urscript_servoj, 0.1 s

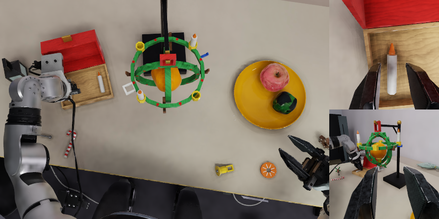R joints -11 -58 -16 22 69 1 87, 258 -242 212, 44 86 26, 89 -46 -1, 30. L joints -58 53 -17 43 -90 74 41, 338 288 26, 32 11 -94, 35 -94 1, 28. Camera 136 -17 828, 23 5 -97, 19 -98 0
servoj([-0.1965, -1.0052, -0.2778, 0.3917, 1.2008, 0.0235, 1.5211]) # right
rq_move(163) # right
servoj([-1.0151, 0.9277, -0.2899, 0.7486, -1.5700, 1.2975, 0.7092]) # left
rq_move(168) # left

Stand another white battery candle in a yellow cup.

servoj([-1.0303, 0.9108, -0.3320, 0.7843, -1.5090, 1.2697, 0.6449]) # left
rq_move(179) # left
